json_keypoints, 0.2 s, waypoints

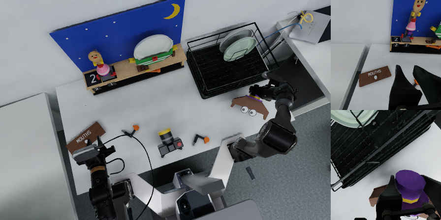R 231 -477 108, 37 -4 -93, -56 -81 -19, 54. L 215 307 266, 89 5 -45, 5 -100 -1, 31. Camera 23 72 1080, 26 -8 -96, -32 -95 0
{"right": {"points": [186.4, -472.2, 218.9, 251.8, -447.2, 114.8, 210.7, -506.5, 100.6]}, "left": {"points": [108.1, 300.8, 320.2, 216.2, 281.0, 265.6, 213.6, 332.2, 266.1]}}

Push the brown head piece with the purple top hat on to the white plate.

{"right": {"points": [192.7, -448.2, 283.2, 255.4, -449.8, 179.7, 240.6, -478.5, 176.2]}, "left": {"points": [108.0, 300.6, 320.3, 216.2, 280.7, 265.8, 213.6, 332.2, 266.3]}}
